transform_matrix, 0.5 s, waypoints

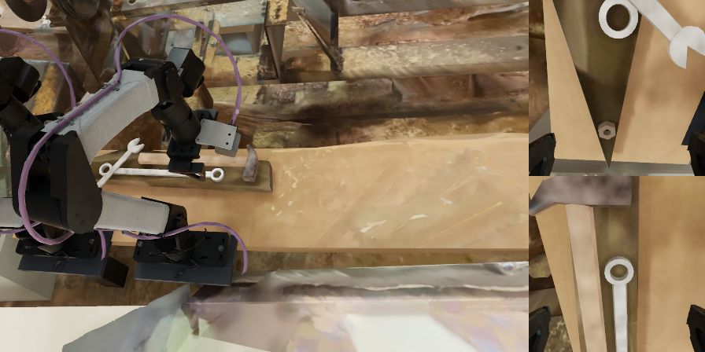R 172 -190 115, -6 -6 -100, -100 5 6, 89. L 165 150 128, -6 0 -100, -99 -16 6, 89. Camera -253 -547 886, 43 26 -87, 12 -97 -23
right matrix: -0.044 -0.997 -0.058 0.172 -0.997 0.047 -0.055 -0.190 0.058 0.056 -0.997 0.115; gripper: 0.089
left matrix: 0.156 -0.986 -0.061 0.165 -0.988 -0.157 0.000 0.150 -0.009 0.060 -0.998 0.128; gripper: 0.089

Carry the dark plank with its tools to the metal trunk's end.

right matrix: -0.045 -0.998 -0.036 0.176 -0.997 0.047 -0.059 -0.191 0.061 0.033 -0.998 0.123
left matrix: 0.157 -0.987 -0.026 0.170 -0.988 -0.157 0.000 0.150 -0.004 0.025 -1.000 0.134; gripper: 0.090
